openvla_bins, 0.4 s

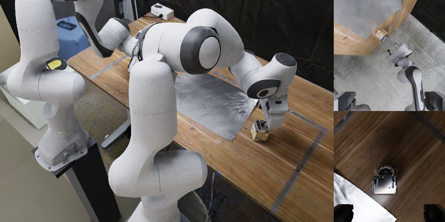R 381 14 1137, 2 63 78, 4 78 -63, 76. L -42 -214 1249, 76 50 -42, 46 -87 -19, 78. Camera 1035, 0 -65 -76

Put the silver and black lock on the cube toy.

128 128 128 128 127 128 255 128 128 128 128 128 128 254
